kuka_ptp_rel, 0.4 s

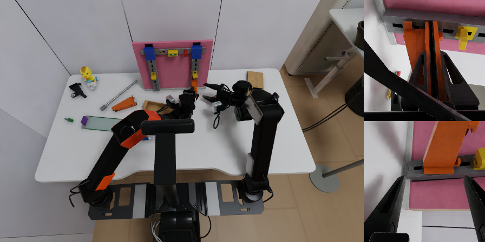R joints 5 120 -42 -68 54 -89, 428 -163 78, 52 85 -12, 24 -1 97, 67. L joints -56 135 -84 -43 41 -97, 421 -99 101, 95 -26 -17, 18 0 98, 16. Camera -147 -32 806, 49 -1 -87, -5 -100 -1

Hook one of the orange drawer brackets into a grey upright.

R: GRIP(67.4)
L: PTP_REL {A1 0.21, A2 2.40, A3 3.11, A4 -10.89, A5 -0.05, A6 3.89}
L: GRIP(1.4)
